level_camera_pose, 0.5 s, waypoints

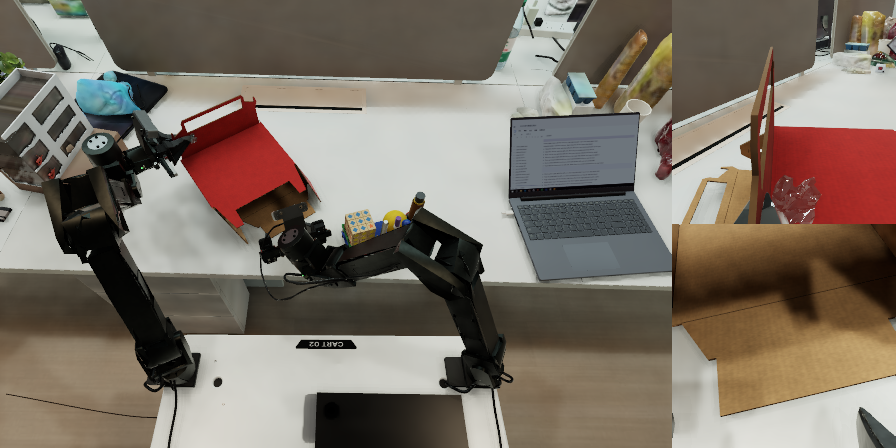R -107 827 491, -41 50 77, 90 10 42, 89. L -332 691 662, 81 1 59, 59 3 -81, 2. Camera 869, 1 85 53, 100 -2 0
R473707373459550577590510542089 L417673415581501559559503419002

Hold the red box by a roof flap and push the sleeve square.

R477678393444544570580509559048 L417673415581501559559503419000
